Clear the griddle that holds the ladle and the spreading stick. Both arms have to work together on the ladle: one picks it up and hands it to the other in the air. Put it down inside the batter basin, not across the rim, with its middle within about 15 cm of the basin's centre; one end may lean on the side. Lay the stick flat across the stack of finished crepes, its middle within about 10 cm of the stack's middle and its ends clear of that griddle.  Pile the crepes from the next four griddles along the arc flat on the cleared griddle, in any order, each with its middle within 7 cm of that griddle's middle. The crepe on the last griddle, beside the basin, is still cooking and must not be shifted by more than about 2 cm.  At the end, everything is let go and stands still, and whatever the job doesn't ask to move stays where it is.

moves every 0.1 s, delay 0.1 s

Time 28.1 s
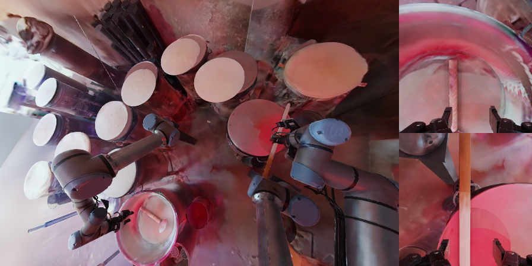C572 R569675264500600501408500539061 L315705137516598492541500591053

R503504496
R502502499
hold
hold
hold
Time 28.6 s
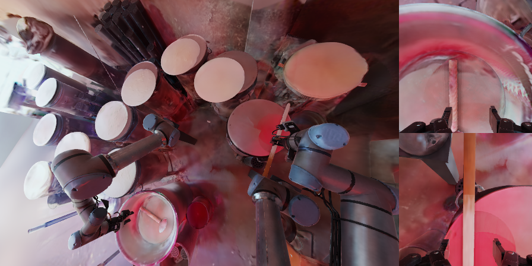C572 R570676263501600501408500539061 L315705137516598492541500591053

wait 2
R500512501
R501538503
R501563501
R500569498
R500555497
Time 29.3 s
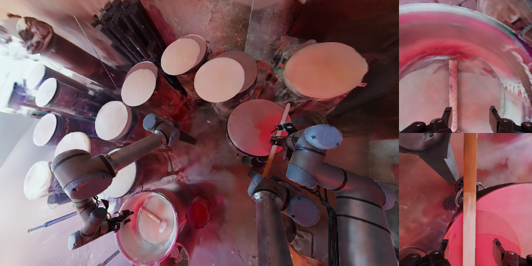C572 R570686264501600501408501539061 L315705137516598492541500591053

R499536496
R499520497
R499510498
R500505499
R500502499
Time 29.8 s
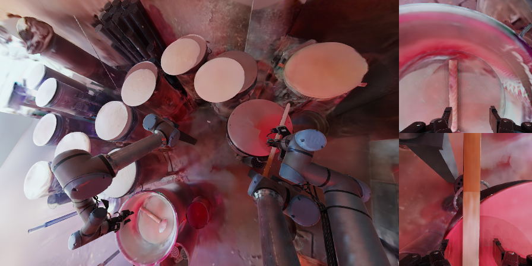C572 R570695263501600501408501539061 L315705137516598492541500591053

hold
hold
R500499500500500500460
R500499500500500500460
R500499500500500500460
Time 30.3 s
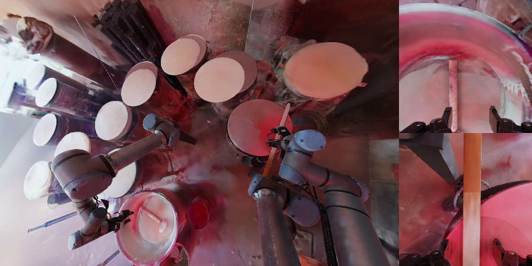C572 R570695262501600501408501539061 L315705137516598492541500591053

hold
R500499501500500500460
R500499501500500500467
R500499501500500500477
R500499501500500500477
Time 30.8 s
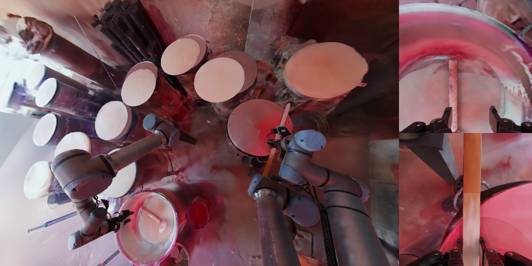C572 R570695262501600501408501539023 L315705137516598492541500591053

R500500501500500500477
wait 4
R504494510500499499490
R513483535499497497490
R520474560498495495490
R521473567497495494490
R517479555498496495490
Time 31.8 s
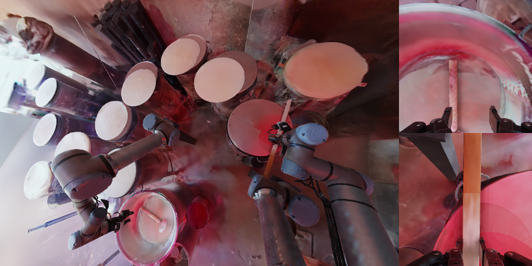C572 R573690272504600500407503536023 L315705137516598492541500591053

R510487537498497497490
R506493520
R503497510
R501499504
hold
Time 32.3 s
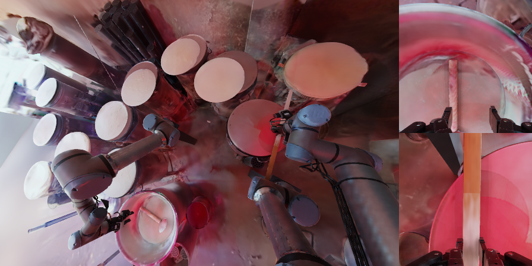C572 R576687281506600499406506534023 L315705137516598492541500591053

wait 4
R501499502
R506495511
R512490524
R521484541
R530479558
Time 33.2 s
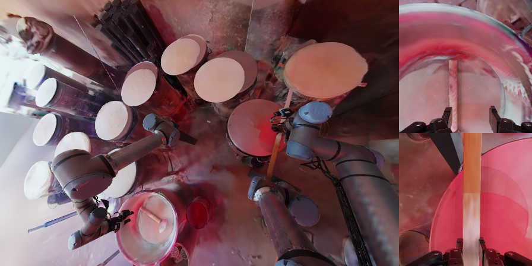C572 R578686284506600498406506534023 L315705137516598492541500591053

R539475574501500501490
R549473588
R557473600501500502490
R565476608
R552483585
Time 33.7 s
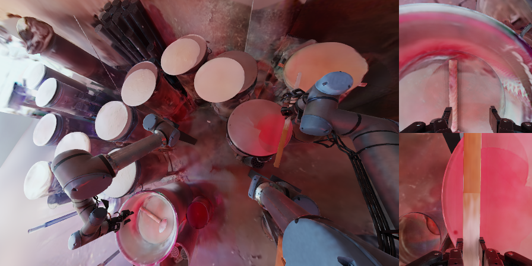C572 R591678309505600499406505533023 L315705137516598492541500591053

R558487588
R563492591500500502490
R573496600
R580502605501500502490
R564504581
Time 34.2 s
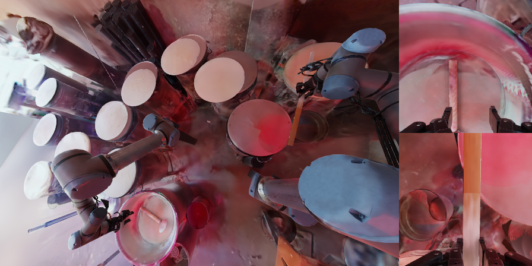C572 R611674338504600499406504533023 L315705137516598492541500591053

R565510579501499502490
R566515575
R570520576
R572524573501500502490
R570527567
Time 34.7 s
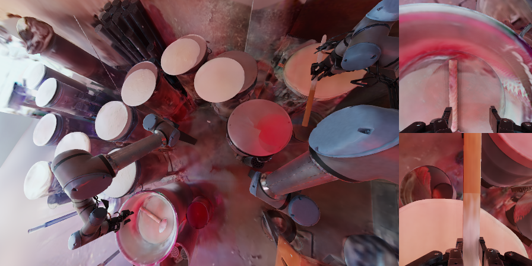C572 R631678362502600500405502533023 L315705137516598492541500591053

R564528558
R555527547
R544523536
R532518525
R520512516
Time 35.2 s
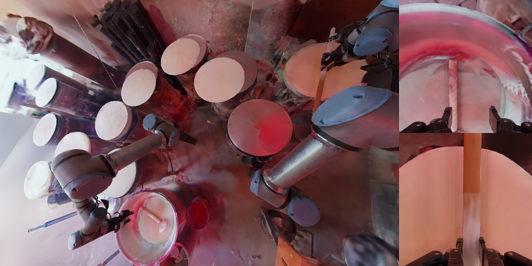C572 R648685377501600501406501533023 L315705137516598492541500591053

R512508509
R506505505
R503503502
R502502501
hold
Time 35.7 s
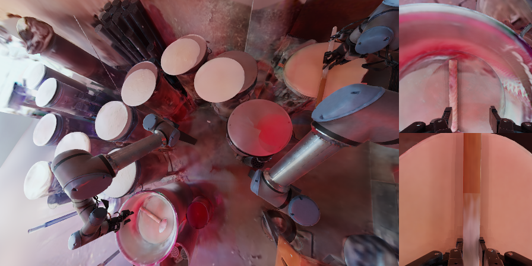C572 R651687379501600501406501533023 L315705137516598492541500591053

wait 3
R499504500
R499513500
R499517500
R499517499
R499512499
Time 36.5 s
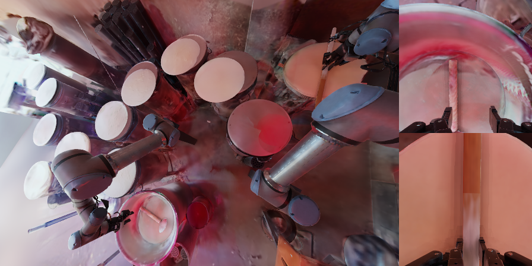C572 R651690379501600501406501533023 L315705137516598492541500591053

R499507499
R499504500
R499502500
hold
hold
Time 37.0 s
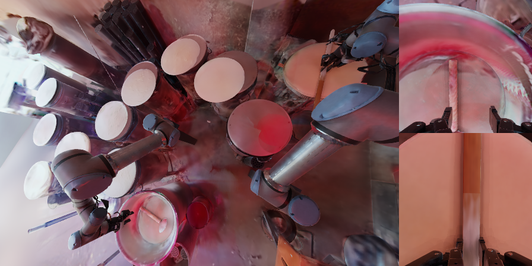C572 R651692379501600501406501533023 L315705137516598492541500591053

hold
R500500500500500501530
R500500500500500501530
R500500500500500501530
R501499500500500500530
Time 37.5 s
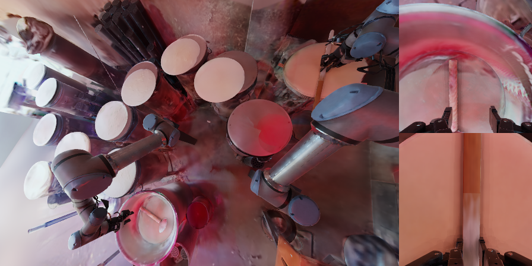C572 R651692379500600500406500533028 L315705137516598492541500591053

R502498500500500500525
R501499500500500500508
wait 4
R497478492
R492437477
R488416467
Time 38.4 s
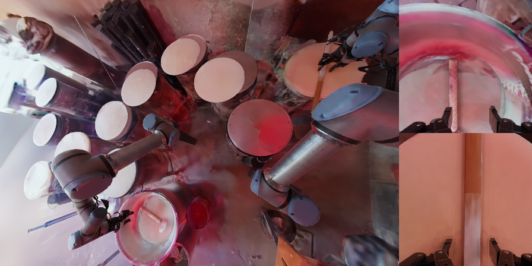C572 R651690378500600500406500533053 L315705137516598492541500591053

R489423471
R492445478
R495468487
R497483493
R498491496
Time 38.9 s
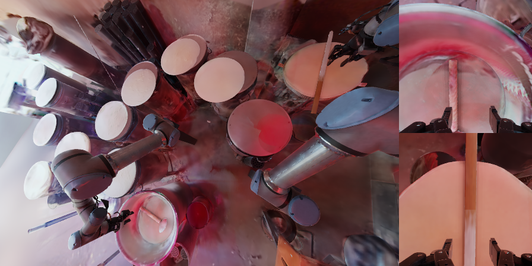C572 R648671372500600500406500533053 L315705137516598492541500591053

R499496498
hold
hold
R501503501
R501503501
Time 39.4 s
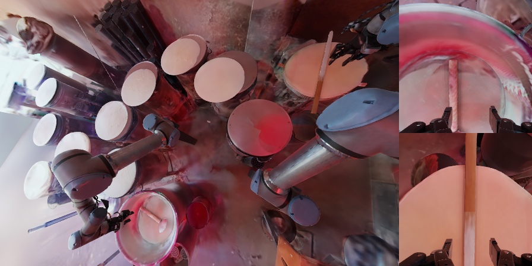C572 R648670371500600501406500533053 L315705137516598492541500591053

R501502502
R500502501
R500503501
R500502501
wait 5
L508500506502499499500
L531501522506498496500
L566501549514495491500
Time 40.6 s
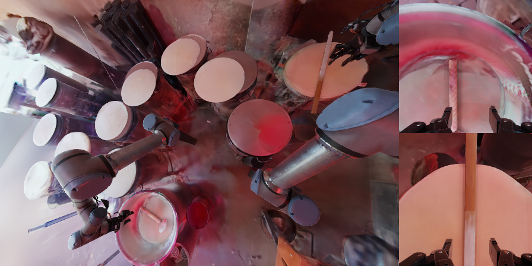C572 R648670371500600501406500533053 L316705138517598493541499591053

L605500583522492486500
L593499574520493488500
L617494603526491485500
L588494581520493489500
L612488613527491486500
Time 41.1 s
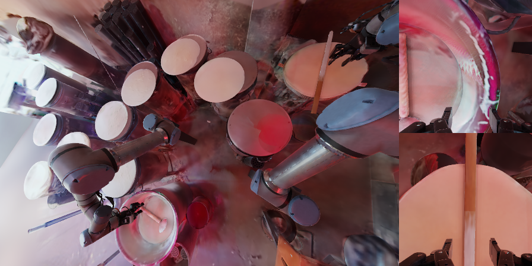C572 R648671371500600500406500533053 L345705160529594515532475591053

L585490590521493489500
L608481625529491486500
L582484599522493490500
L599474632529491487500
L574479603523493491500
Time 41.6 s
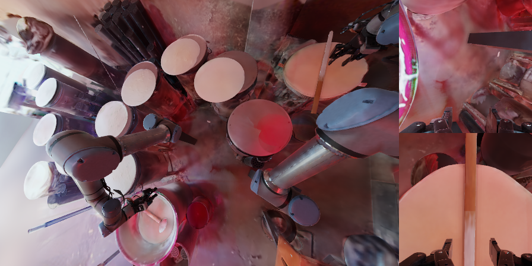C572 R648670371500600501406500533053 L374700192538583541520449584053

L586470632529490489500
L563476601522492492500
L570468623527491491500
L551474593520493493500
L553469606523493493500
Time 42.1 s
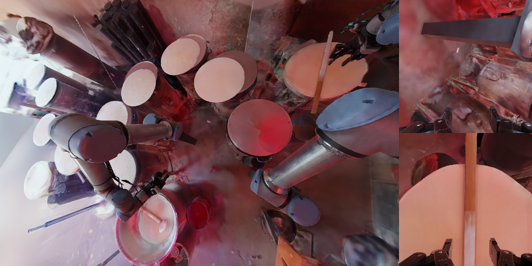C572 R648670371500600501406500533053 L396692226541565564507428569053

L548468603522493493500
L540472590519494494500
L528479565514495496500
L517487540509497497500
L509493522505498499500
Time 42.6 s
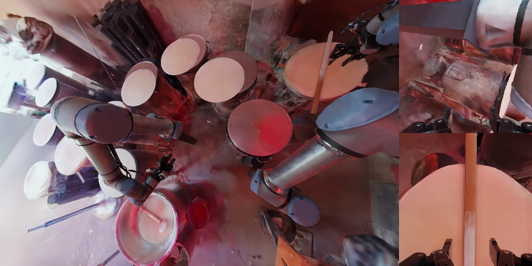C572 R648670371500600501406500533053 L408684252540549577498416554053

L504497511
L502498505
L501499502
hold
hold
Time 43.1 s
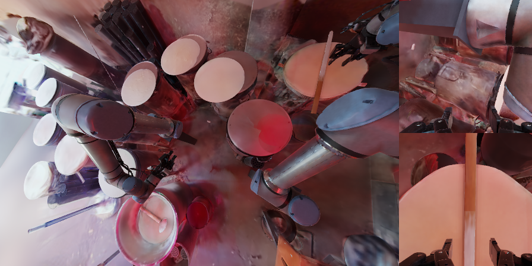C572 R648670371500600501406500533053 L409683254540547579497415552053

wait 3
L504501501
L515502504502499498500
L533503511504498497500
L554505521507496495500
L574506534510494494500
L590506549513492493500
